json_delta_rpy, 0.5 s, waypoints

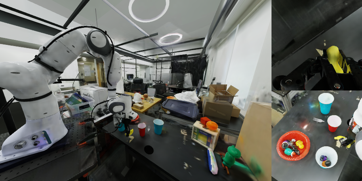R 434 -64 64, -1 0 -100, 31 95 0, 27. Camera 175 -564 559, 57 80 -21, 81 -58 -1

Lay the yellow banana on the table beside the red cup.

{"arm": {"position": {"x": 17.1, "y": -1.5, "z": -16.0}, "rotation": {"roll": 0.2, "pitch": 0.0, "yaw": -0.1}, "grip": 0.00}}
